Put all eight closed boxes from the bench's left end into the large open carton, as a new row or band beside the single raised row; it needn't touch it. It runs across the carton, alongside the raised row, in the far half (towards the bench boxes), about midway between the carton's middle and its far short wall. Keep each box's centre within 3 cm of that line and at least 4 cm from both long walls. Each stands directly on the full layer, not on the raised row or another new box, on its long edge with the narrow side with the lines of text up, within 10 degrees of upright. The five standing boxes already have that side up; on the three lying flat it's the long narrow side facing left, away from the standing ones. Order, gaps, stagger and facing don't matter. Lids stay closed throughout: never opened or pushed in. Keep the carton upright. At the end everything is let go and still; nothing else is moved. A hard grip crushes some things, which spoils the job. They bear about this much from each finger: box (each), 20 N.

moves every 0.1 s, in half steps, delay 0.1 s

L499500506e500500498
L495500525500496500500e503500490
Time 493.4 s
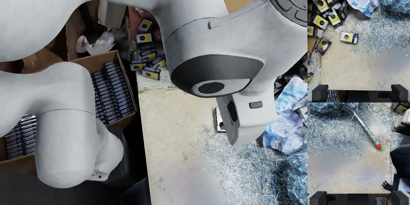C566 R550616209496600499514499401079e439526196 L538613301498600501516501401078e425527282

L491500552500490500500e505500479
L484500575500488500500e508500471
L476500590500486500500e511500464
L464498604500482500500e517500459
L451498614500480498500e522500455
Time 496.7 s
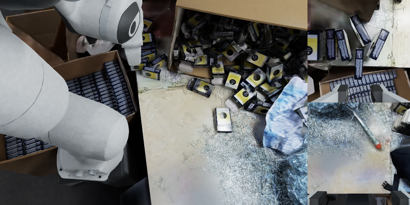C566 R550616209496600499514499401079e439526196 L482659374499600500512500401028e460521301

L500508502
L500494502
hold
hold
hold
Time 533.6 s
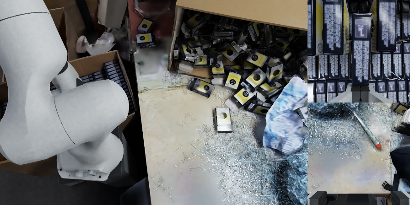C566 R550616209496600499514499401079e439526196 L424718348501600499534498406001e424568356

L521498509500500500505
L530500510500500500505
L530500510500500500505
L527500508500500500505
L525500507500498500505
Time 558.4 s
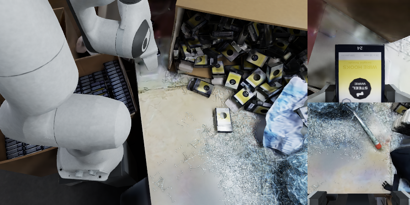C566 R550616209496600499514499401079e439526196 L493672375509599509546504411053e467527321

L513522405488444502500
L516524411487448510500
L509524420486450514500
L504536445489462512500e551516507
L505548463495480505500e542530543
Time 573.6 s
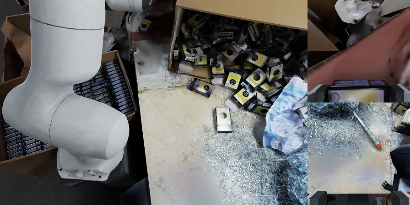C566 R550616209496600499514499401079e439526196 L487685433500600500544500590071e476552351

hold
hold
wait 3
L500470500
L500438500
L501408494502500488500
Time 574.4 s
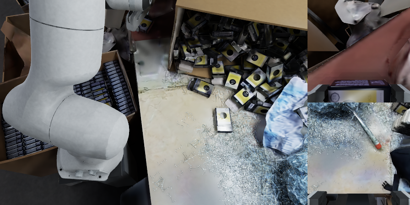C566 R550616209496600499514499401079e439526196 L487679434500600501544500590071e474549348

L502406488505500477500
L500446445509502475500
L506478410511502478500
L514504385516502486500
L509506388517502492500
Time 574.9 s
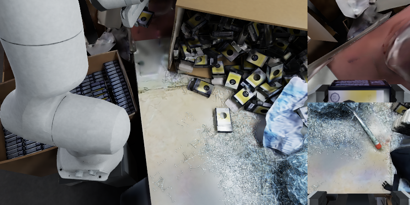C566 R550616209496600499514499401079e439526196 L489666419517598509543485589071e468536336

L505508392518502499500
L505510394521502505500
L506514396518504512500
L504516396512506514500
L505514402504508514500
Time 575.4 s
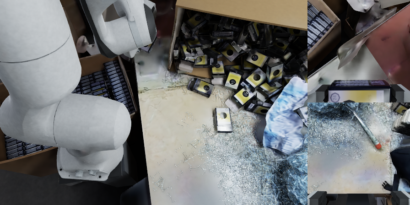C566 R550616209496600499514499401079e439526196 L490670391512597522548475584071e469530327

L504514400500508512500
L504514400489508512500
L502516401482508513500
L507514408473508512500
L503518409467508511500
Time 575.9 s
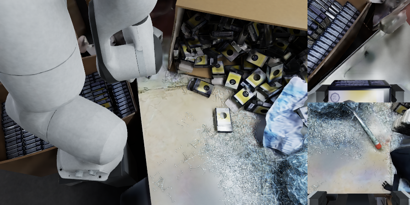C566 R550616209496600499514499401079e439526196 L493675367503599510556490582071e477529321

L497534432477506509500e533506491
L497542464492502503500
L495538495
L496528503
L503506504500502500507
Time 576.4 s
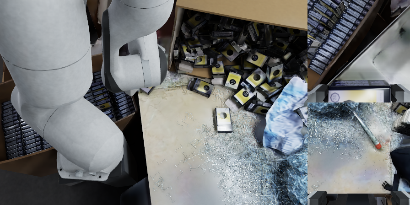C566 R550616209496600499514499401079e439526196 L492684358500600500558500581071e483532322

L501500496500502500507
L499500496500500500505
L496498499
L496498501
hold
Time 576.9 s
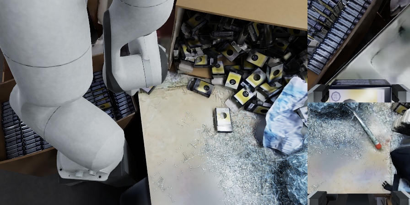C566 R550616209496600499514499401079e439526196 L492684358500600500559500581076e481532325

L500498498490500485500
L499500496477500469500
L499498504467500454500
L503496506467500448500
L508496501467500450500e460502518
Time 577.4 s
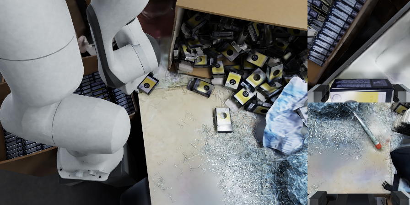C566 R550616209496600499514499401079e439526196 L492684357528594480559500581076e470532330

L508498497470500456500e475512524
L508498501468500456500
L501500504468500456500
L496500503470502460500
L501500504475500463500
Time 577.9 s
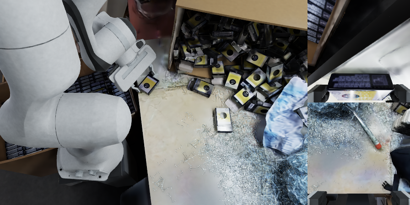C566 R550616209496600499514499401079e439526196 L493683356561566456559500581076e460536338

L504500501487500480500
L498502502497500494500
hold
L502496500
hold
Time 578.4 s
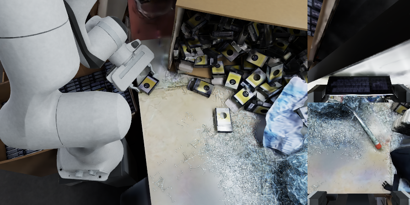C566 R550616209496600499514499401079e439526196 L494683356566558452559500581076e456540343

hold
L496502503
L494506503
L494506503500500500493
L498504500500502500493
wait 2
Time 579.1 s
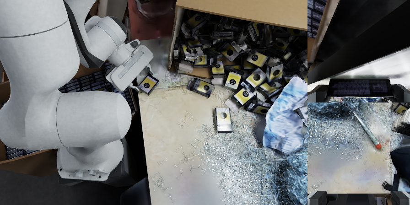C566 R550616209496600499514499401079e439526196 L493683357566558452559500581071e456539341

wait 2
L500472500497498505500
L500444500493494507500
L492428499488488514500
L484438498485484520500
L467464496478474531500
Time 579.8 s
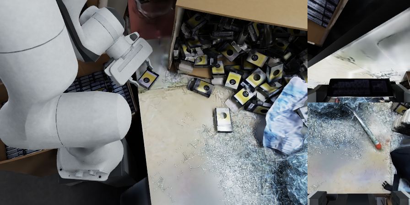C566 R550616209496600499514499401079e439526196 L491671357564560453551513585071e457532332

L457476498471464540500
L443490498466456547500
L439498498461452552500
L437502499459452554500
L439502496459452554500
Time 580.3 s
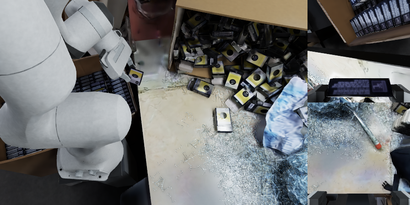C566 R550616209496600499514499401079e439526196 L477669357554572455497555584071e456527323

L439504496461448554500
L440508492461448554500
L442514488465446553500
L445520485465446555500
L449528479469444555500
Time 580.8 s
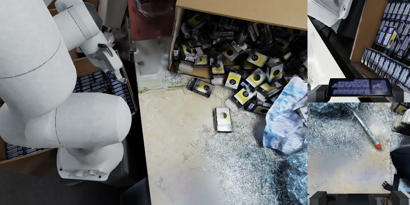C566 R550616209496600499514499401079e439526196 L461672355539579452431559541071e455527323

L450534477471444554500
L450536475475444554500
L452540472475444554500
L458542474477448550500
L462544473478452545500
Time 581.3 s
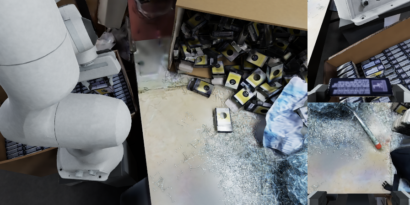C566 R550616209496600499514499401079e439526196 L449682348525582449403519483071e455532331

L475552477484466532500
L485560478491480521500
L499564482495490509500
L508560485
L506532497
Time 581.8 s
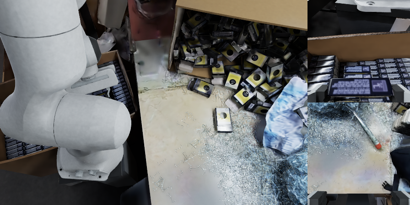C566 R550616209496600499514499401079e439526196 L445697341520582446406500465071e457541344

L500508500
L500494502
L502496500
hold
hold
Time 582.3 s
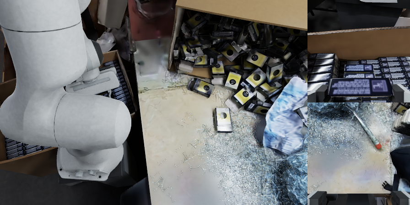C566 R550616209496600499514499401079e439526196 L446698342520582446406500465071e457546348

hold
L500518500
L500536500
L500562500
L500572502
L502560502
L502546500
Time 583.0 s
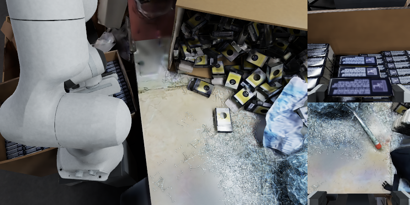C566 R550616209496600499514499401079e439526196 L445711341520582446406500465071e456555356

L504526497
L503518495
L502510498502498500507
L500504500502498500507
L500502500500500500505
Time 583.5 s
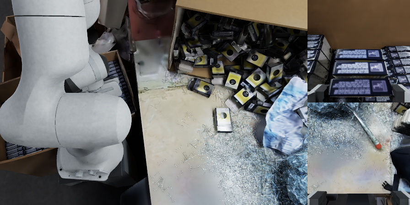C566 R550616209496600499514499401079e439526196 L446715340521582447407500464076e455560359

hold
hold
hold
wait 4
L497476508
L494452517
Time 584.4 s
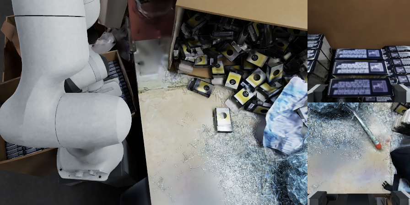C566 R550616209496600499514499401079e439526196 L445715341520582446406500465076e455557357

L491424525
L491416525
L488418528506500503500
L487420534513500506500
L483424535521500507500
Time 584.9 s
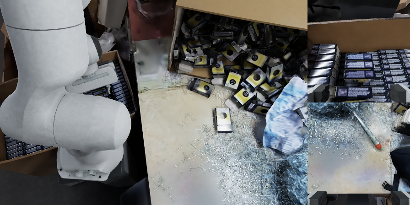C566 R550616209496600499514499401079e439526196 L442695350519585451407500464076e458542344

L481428539525500509500
L480430541528500512500
L481430541528500512500
L487438534523500509500
L485448526519500507500
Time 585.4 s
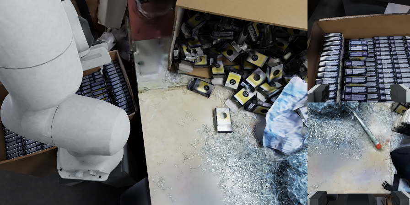C566 R550616209496600499514499401079e439526196 L437676362511596473407501464076e457528325

L491476511511500505500
L500494502
L503504495
hold
hold
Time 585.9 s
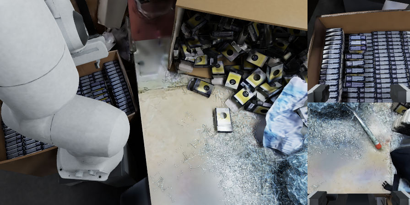C566 R550616209496600499514499401079e439526196 L436673363508597478407500464076e455525318

hold
hold
hold
hold
hold
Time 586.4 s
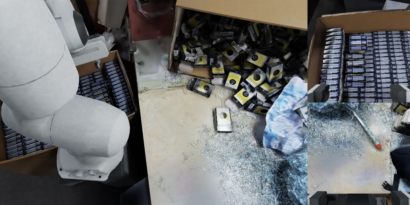C566 R550616209496600499514499401079e439526196 L436673363509597478407500464076e455525318

hold
hold
hold
hold
hold
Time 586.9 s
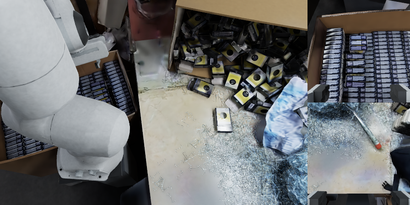C566 R550616209496600499514499401079e439526196 L436673363509597478407500464076e455525318

hold
hold
hold
hold
hold
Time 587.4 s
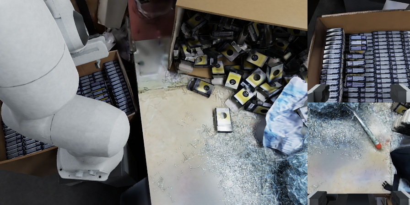C566 R550616209496600499514499401079e439526196 L436673363509597478407500464076e455525318

done
